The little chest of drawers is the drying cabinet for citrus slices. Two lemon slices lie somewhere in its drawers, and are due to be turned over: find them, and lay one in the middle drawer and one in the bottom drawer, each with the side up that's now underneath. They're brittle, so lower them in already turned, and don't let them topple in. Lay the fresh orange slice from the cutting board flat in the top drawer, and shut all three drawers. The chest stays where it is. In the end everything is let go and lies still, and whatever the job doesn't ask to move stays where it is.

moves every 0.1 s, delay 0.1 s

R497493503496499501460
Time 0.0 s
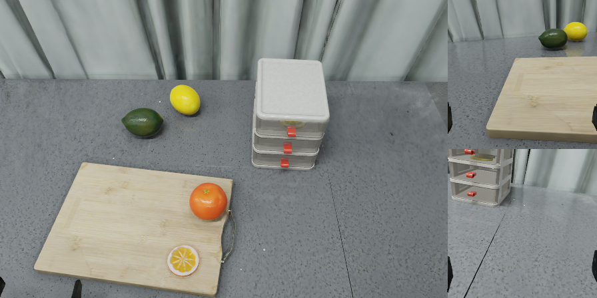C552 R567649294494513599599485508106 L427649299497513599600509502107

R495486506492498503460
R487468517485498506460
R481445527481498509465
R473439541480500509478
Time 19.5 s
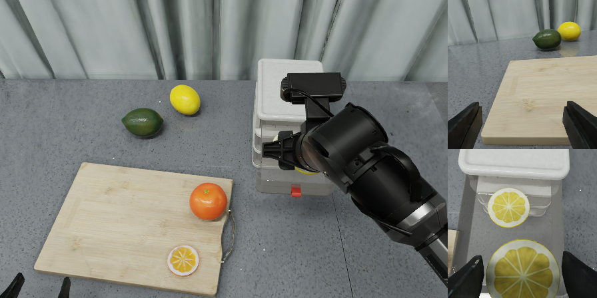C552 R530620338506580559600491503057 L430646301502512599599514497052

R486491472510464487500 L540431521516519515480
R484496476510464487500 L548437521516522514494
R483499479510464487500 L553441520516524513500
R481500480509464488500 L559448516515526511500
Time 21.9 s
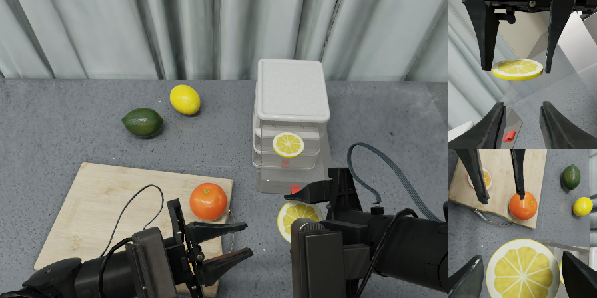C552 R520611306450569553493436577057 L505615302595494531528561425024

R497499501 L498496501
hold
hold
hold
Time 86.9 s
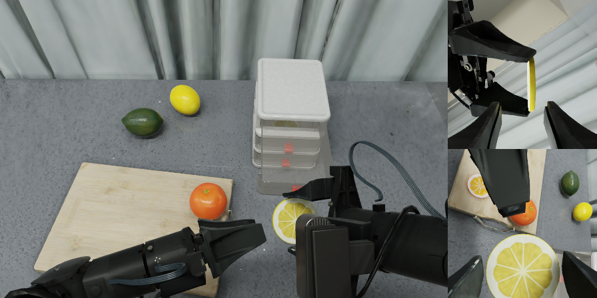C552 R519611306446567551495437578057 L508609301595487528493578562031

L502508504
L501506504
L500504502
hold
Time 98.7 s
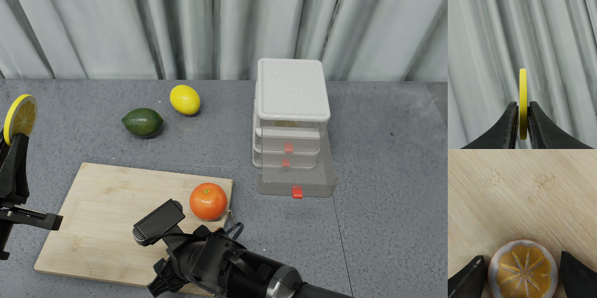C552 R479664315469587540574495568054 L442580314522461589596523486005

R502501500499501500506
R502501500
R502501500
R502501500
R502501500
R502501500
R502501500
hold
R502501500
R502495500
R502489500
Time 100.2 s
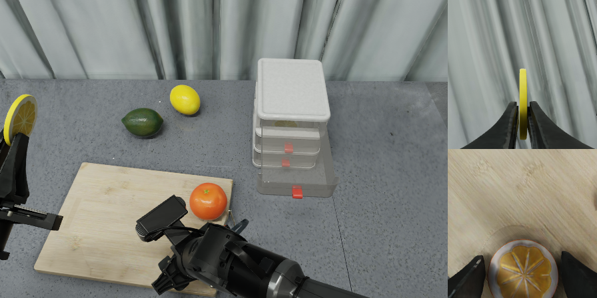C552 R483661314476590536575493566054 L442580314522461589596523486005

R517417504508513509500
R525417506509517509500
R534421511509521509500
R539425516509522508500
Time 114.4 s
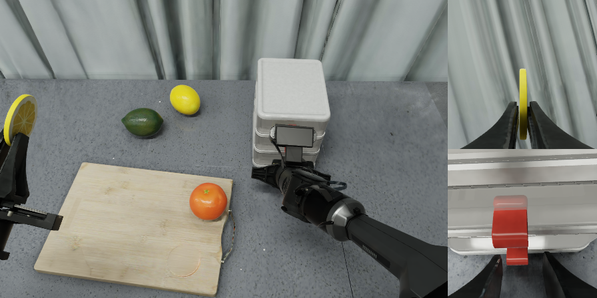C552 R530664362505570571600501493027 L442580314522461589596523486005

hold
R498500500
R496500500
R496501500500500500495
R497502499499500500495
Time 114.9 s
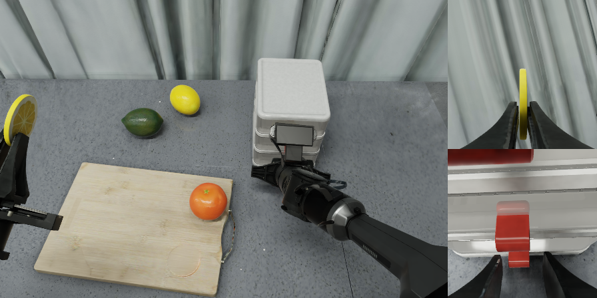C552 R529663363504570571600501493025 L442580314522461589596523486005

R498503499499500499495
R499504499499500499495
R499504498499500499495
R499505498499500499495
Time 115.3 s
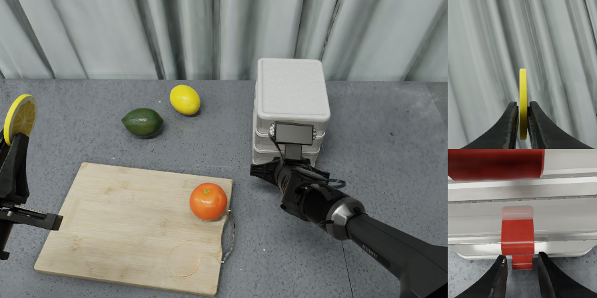C552 R529663363504570572600502493019 L442580314522461589596523486005

R499505498499500499495
R500504498499500499495
R500504499499500499495
R500504499499500499495
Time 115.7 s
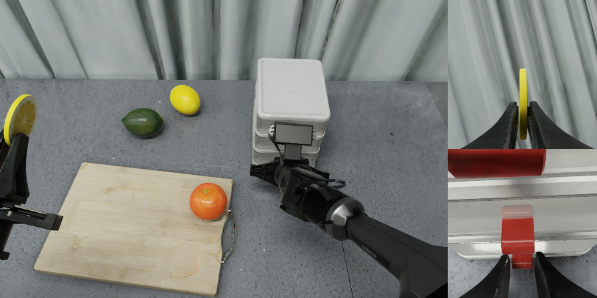C552 R529663363504570572600502492015 L442580314522461589596523486005

R501504499499500499495
R501504496499500500509
R500504493
R500504485
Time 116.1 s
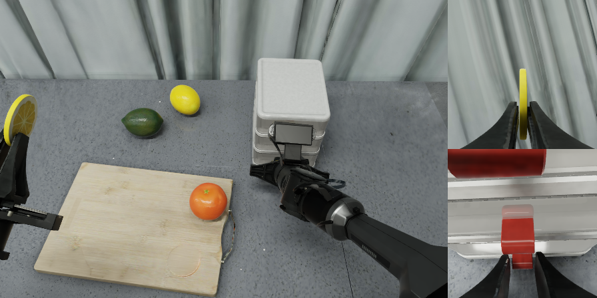C552 R529663363504570572600501492015 L442580314522461589596523486005

R500505477
R500505473
R499505471
R499506474
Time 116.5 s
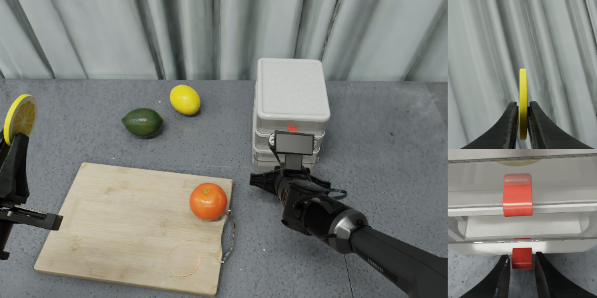C552 R529663357504569572600501492015 L442580314522461589596523486005

R500506477
R500505483
R500505488
R500505492
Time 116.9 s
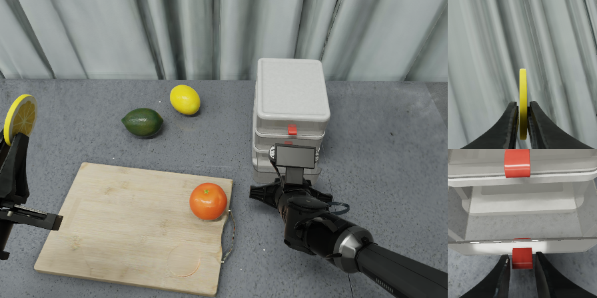C552 R528663351504569572600502492015 L442580314522461589596523486005

R500505495
R500505496
R500505496
R500505496
R500505496
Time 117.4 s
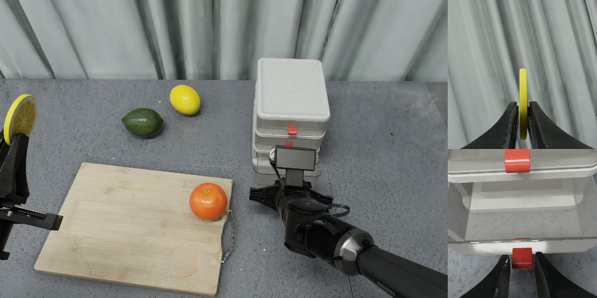C552 R528663350504569572600502492015 L442580314522461589596523486005

R500505497
R500504498
R500504499
R500504499
R500504499
R500504499499500499517
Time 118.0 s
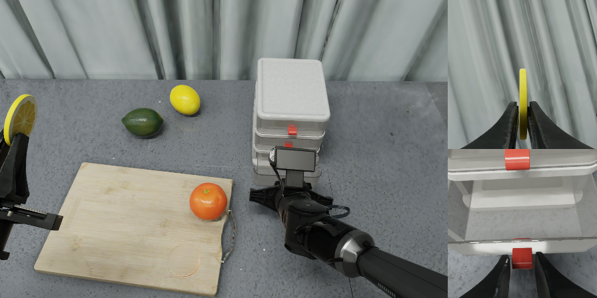C552 R528663350504569572600502492015 L442580314522461589596523486005

R500504499499500499517
R501500501500501500509
R502493504
R502493504
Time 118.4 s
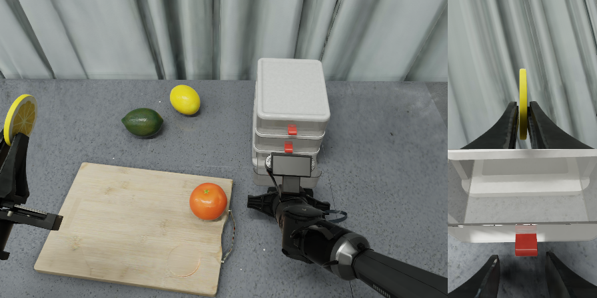C552 R527666348505571570600500494031 L442580314522461589596523486005

R502493504
R501485501
R501478498
R501467498497500500500
R502459499493499499500
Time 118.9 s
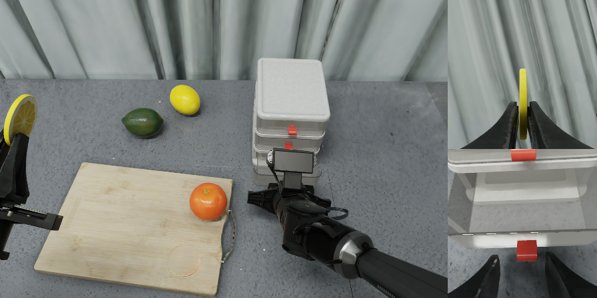C552 R527662348504571571600502493031 L442580314522461589596523486005

R502465511490499499500
R502475522490498500500
R500495526493498500500
R499514525496497499500
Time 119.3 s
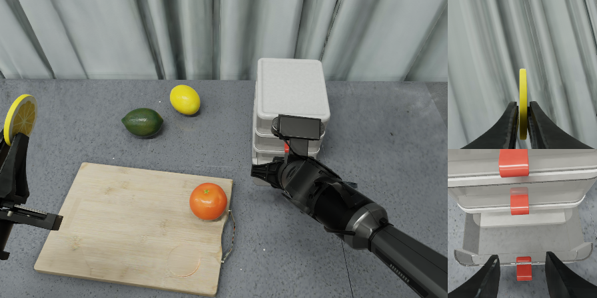C552 R529651353505577563600501491031 L442580314522461589596523486005

R498523520
R496522517
R494513514503497502500
R494507511504497502500
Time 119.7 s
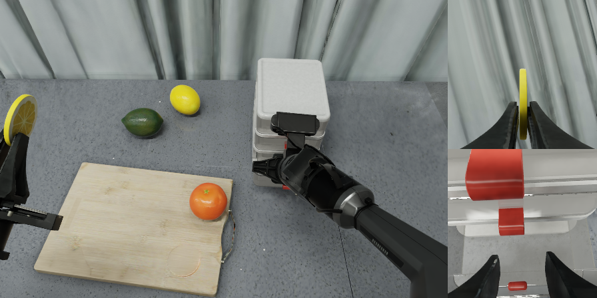C552 R530658358506580559600499491031 L442580314522461589596523486005

R494503507503498502500
R495501505503498502500
R495500499502498502500
R495499494502498501500
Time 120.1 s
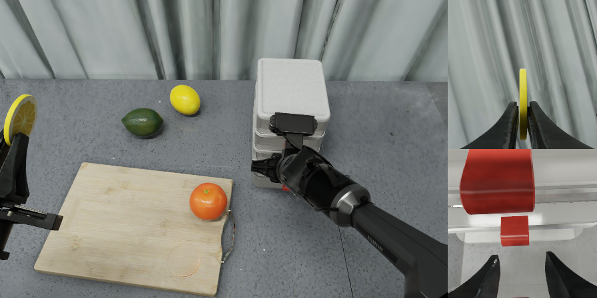C552 R530660359506580560600499491031 L442580314522461589596523486005

R495499482502498501500
R494498472502498501500
R493497466502498502500
R492497464503498502500
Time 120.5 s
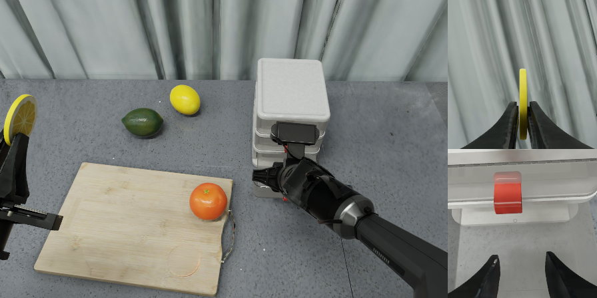C552 R530661353507580560600499491031 L442580314522461589596523486005

R492497468503498502500
R493497472502497502500
R493498481502497502500
R495499487
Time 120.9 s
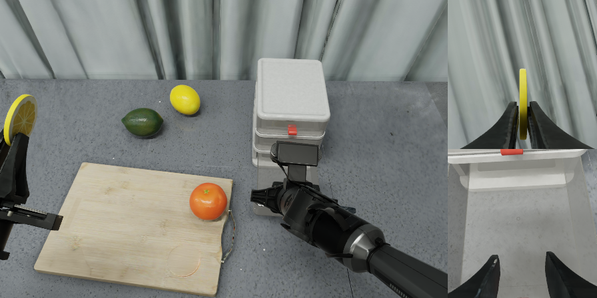C552 R529660343506579561600500491031 L442580314522461589596523486005

R495500493
R495500496
R496501498
R496501499
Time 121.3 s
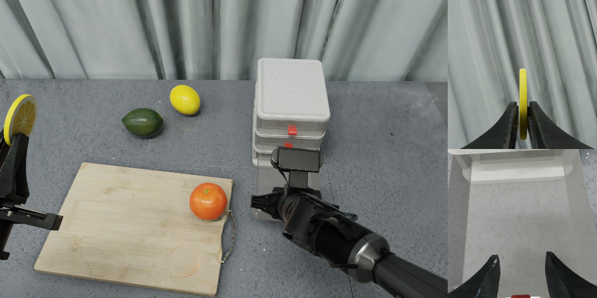C552 R528659341505579561600501491031 L442580314522461589596523486005

R496501499
R496501499
R496501499
R497501500
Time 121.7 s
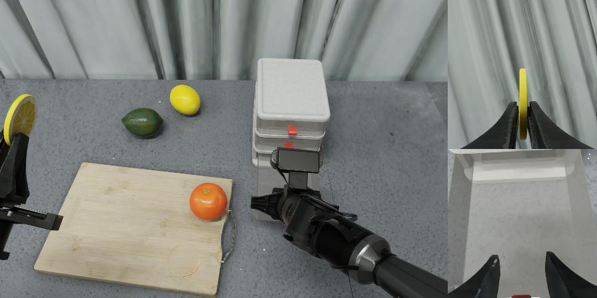C552 R528659341504578562600501492031 L442580314522461589596523486005

R498501500
hold
hold
hold
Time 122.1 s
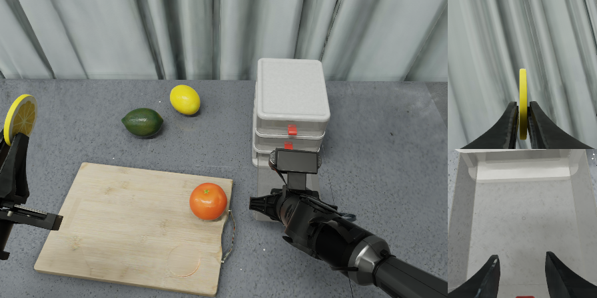C552 R527659341504578562600501493031 L442580314522461589596523486005

R500496503 L507502502498504497500
R500492506 L513504504497508495500
R501472504500499499540 L527510509492518489500
R502454501500499498540 L539515513488526484500
R504441487503489494529 L552519512485532481500
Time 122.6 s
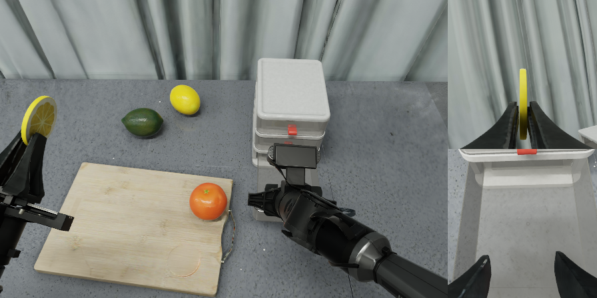C552 R527655341503578563600501494055 L448582317530464588595514473005

R503436475507478490510 L558519508484534481500
R501436468509470487500 L560519501482534481500
R499439466510466485500 L561519496480534482500
R498445465510465484500 L561519490478534483500
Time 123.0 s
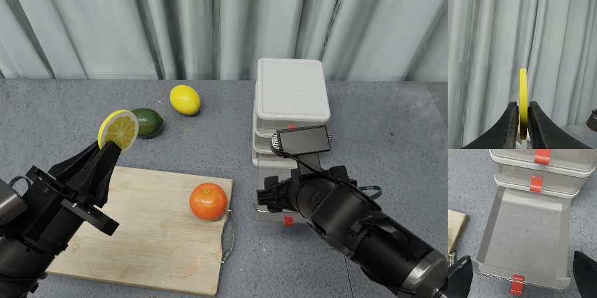C552 R528634334495573568598490517074 L467592320555474579579485440005

R496447466510464484500 L560519485477534483500
R493456468510464485500 L559520479476533484500
R491465470510464486500 L557518473475532485500
R489476472510464486500 L555518468474531487500
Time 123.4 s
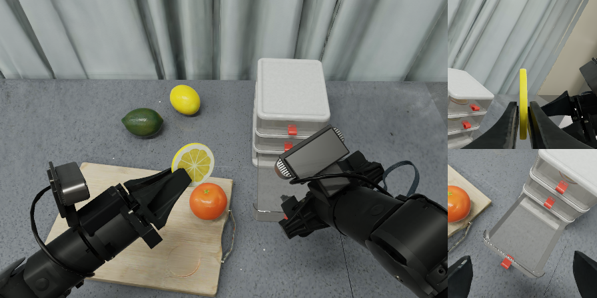C552 R528618322480569570580470552074 L487603317578486561548451427005

R488481474511464487500 L552518465473531488500
R487484475511464487500 L549512469476526490500
R487487475510463487500 L547506474481521492500
R487488475509464488500 L537495485490512494500
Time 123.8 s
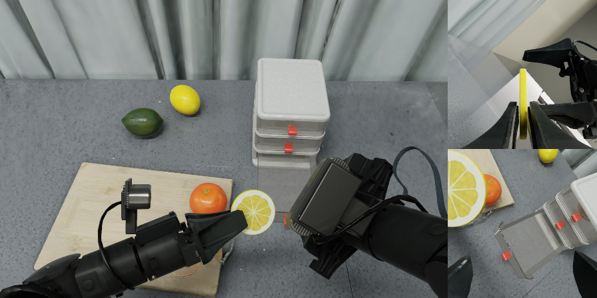C552 R528611312465566566547451574074 L506614307593494536520424438005

R486487475509465489500 L528487495497506495500
R485485479508469492500 L516482501501501495500
R485486483507473494500 L508481503502499496500
R486489489504481497500 L502483501503498496500
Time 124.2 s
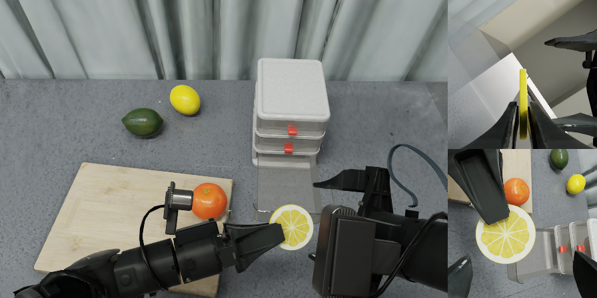C552 R527608304453568557508439579074 L516616305596496528513419443005

R486491494502487500500 L498482500504498496500
R487493499500493503500 L496482499504498496500
R487494502499496505500 L496482498504499497500
R487495504498498506500 L496482498504499497500
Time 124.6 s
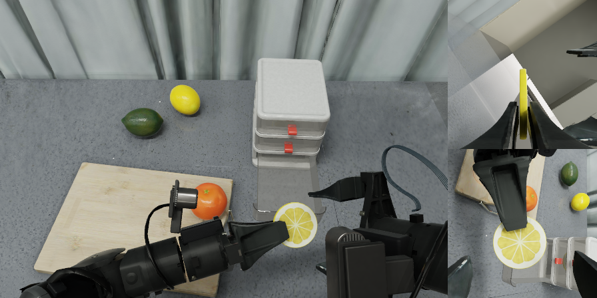C552 R526607301450569553493436576074 L517616305596496529513418444005

R487495504498498506500 L496482498504499497500
R488495504498498506500 L496484497503499497500
R488495504498498506500 L496487497503499497500
R489497504498499505500 L498491498
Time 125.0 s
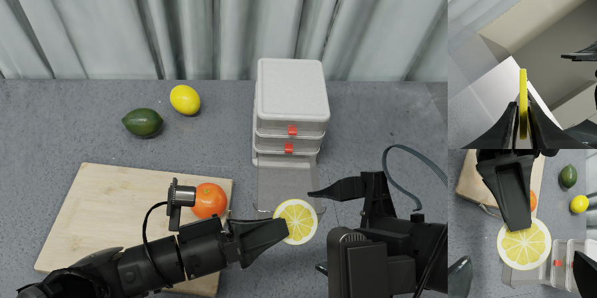C552 R526606301448568552493436576074 L517613305595494529512419442005

R491499505498500503500 L499496499
R495500504
R497499502
R498499500
